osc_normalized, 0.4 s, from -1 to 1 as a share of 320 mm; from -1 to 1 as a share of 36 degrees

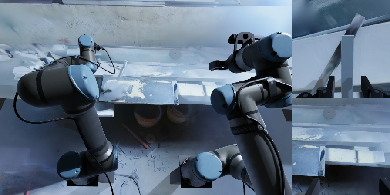R 373 -358 435, 48 2 -88, 2 -100 -1, 87. L 642 351 90, 22 21 -95, -21 -95 -25, 44. Camera -92 -35 1033, 47 0 -88, 1 -100 0

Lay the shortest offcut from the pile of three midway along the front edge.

[0.000, 0.000, 0.000, 0.000, 0.000, 0.000, -1.00, 0.008, 0.005, -0.033, 0.004, -0.006, 0.003, 0.01]
